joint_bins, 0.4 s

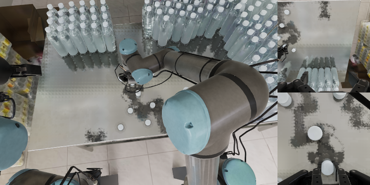R joints 110 -61 101 -130 -90 20, 520 29 15, 0 0 -100, 0 100 0, 28. L joints 73 -126 112 -102 -82 -15, 373 363 413, 47 0 -88, 1 100 0, 87. Camera 55 27 866, 42 -3 -91, -11 -99 -2

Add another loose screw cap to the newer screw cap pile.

128 124 126 134 128 128 44 128 128 128 128 128 128 253
